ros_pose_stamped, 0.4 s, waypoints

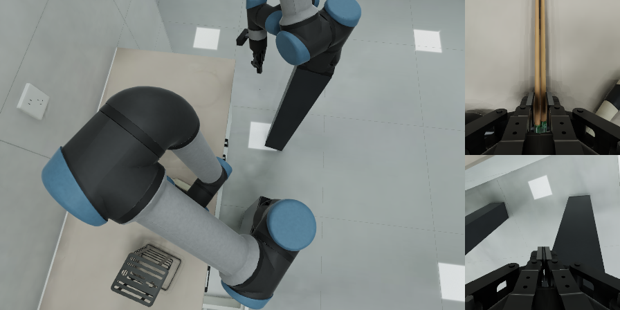R 221 -313 421, -23 29 -93, -14 -95 -27, 1. L 415 365 400, 19 9 -98, 43 -90 0, 12. Camera 134 373 1371, 8 -26 -96, -95 -30 0
right_pose: {position: {x: 0.2205, y: -0.3125, z: 0.4210}, orientation: {x: -0.980, y: 0.053, z: 0.126, w: 0.142}}
right_gripper: {position: 0.0011}
left_pose: {position: {x: 0.4149, y: 0.3648, z: 0.3999}, orientation: {x: -0.970, y: -0.218, z: -0.103, w: 0.022}}
left_gripper: {position: 0.0120}

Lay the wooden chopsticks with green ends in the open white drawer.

right_pose: {position: {x: 0.2205, y: -0.3124, z: 0.4210}, orientation: {x: -0.980, y: 0.053, z: 0.126, w: 0.142}}
right_gripper: {position: 0.0000}
left_pose: {position: {x: 0.4073, y: 0.3682, z: 0.4203}, orientation: {x: -0.974, y: -0.204, z: -0.103, w: 0.013}}
left_gripper: {position: 0.0001}
